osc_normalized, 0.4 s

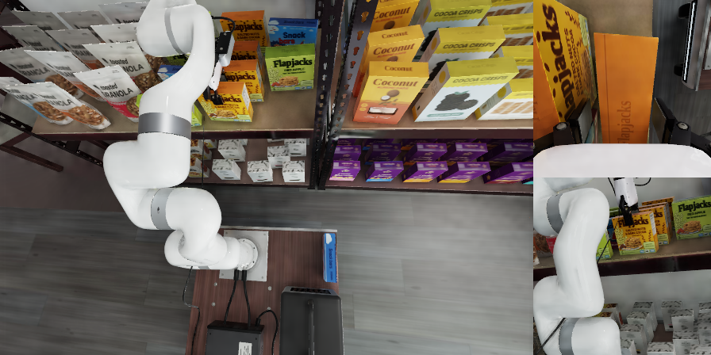R 477 4 773, 0 0 -100, -100 8 0, 71. Camera 0 -250 1346, 32 16 -93, 5 -99 -15

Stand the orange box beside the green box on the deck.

[0.000, -0.004, -0.009, 0.011, -0.005, -0.008, 1.00]
